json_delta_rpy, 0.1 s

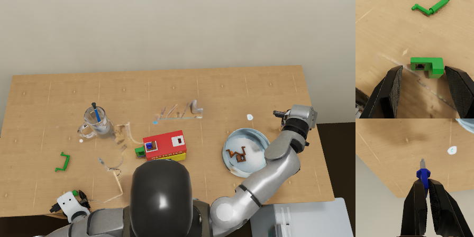R 311 -396 152, 34 -8 -94, 25 97 1, 6. L 122 324 19, 69 42 -59, 52 -85 0, 47. Camera -42 -15 1046, 39 -3 -92, -4 -100 1

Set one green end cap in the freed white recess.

{"right": {"grip": 0.00}, "left": {"position": {"x": 0.3, "y": 0.2, "z": -0.2}}}
